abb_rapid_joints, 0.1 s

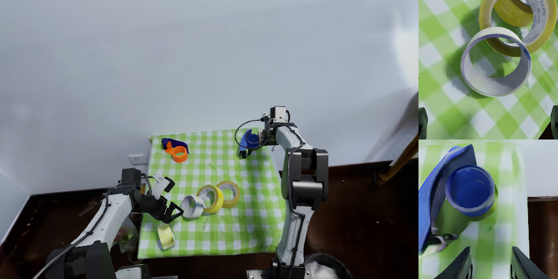R joints -8 116 92 -29 -5 -6, 526 -280 126, 60 0 -80, 0 -100 -1, 30. L joints 4 72 41 -44 38 35, 241 132 110, 25 -60 -76, -64 -69 34, 98. Camera -121 -11 829, 69 -1 -72, -6 -100 -4
T_ROB_R: MoveAbsJ [-8.1,116.4,92.1,-29.3,-4.9,-6.2], vmax, fine, tool0;
T_ROB_R: g_MoveTo 30.5;
T_ROB_L: MoveAbsJ [3.9,71.9,41.2,-43.8,38.1,34.9], vmax, fine, tool0;
T_ROB_L: g_MoveTo 98.2;

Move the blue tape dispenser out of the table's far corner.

T_ROB_R: MoveAbsJ [-7.5,120.5,95.9,-26.1,-4.8,-5.5], vmax, fine, tool0;
T_ROB_R: g_MoveTo 29.6;
T_ROB_L: MoveAbsJ [1.8,72.9,39.2,-37.9,40.6,33.2], vmax, fine, tool0;
